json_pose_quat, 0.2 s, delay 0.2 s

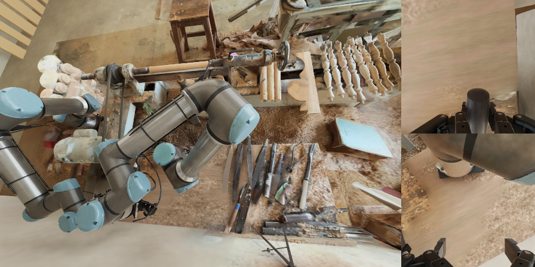R -222 -400 206, 0 0 -100, -17 -99 0, 87. L -266 -196 78, 32 5 -95, -16 99 0, 31. Camera 8 -715 900, 20 27 -94, 36 -92 -18
{"right": {"position": [-0.222, -0.400, 0.206], "rotation": [0.000, -0.996, 0.085, 0.000], "gripper": 0.087}, "left": {"position": [-0.266, -0.196, 0.078], "rotation": [0.164, -0.081, 0.983, 0.012], "gripper": 0.031}}

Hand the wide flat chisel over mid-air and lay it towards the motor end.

{"right": {"position": [-0.213, -0.421, 0.208], "rotation": [0.001, -1.000, -0.013, -0.002]}, "left": {"position": [-0.263, -0.196, 0.051], "rotation": [0.186, -0.181, 0.965, 0.034], "gripper": 0.000}}
